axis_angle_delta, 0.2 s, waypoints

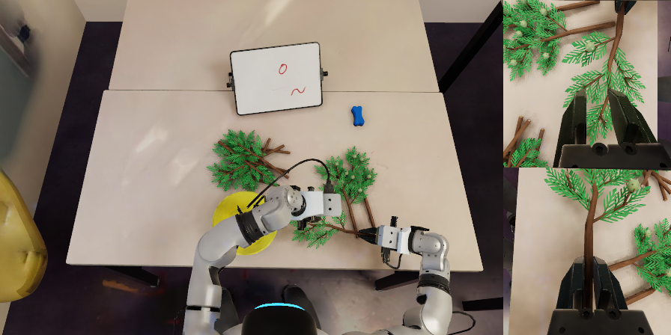R 283 -229 71, 26 79 -56, 96 -14 25, 8. L 316 -102 141, 12 -52 -85, -99 -1 -14, 21. Camera 59 41 1008, 40 3 -92, 3 -100 -1

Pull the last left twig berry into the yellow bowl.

right position: 0.0 0.0 0.0; gripper: 0.0
left position: 0.5 -2.4 0.1; rotation: 0.24 -0.41 0.88 1.6; gripper: 2.2
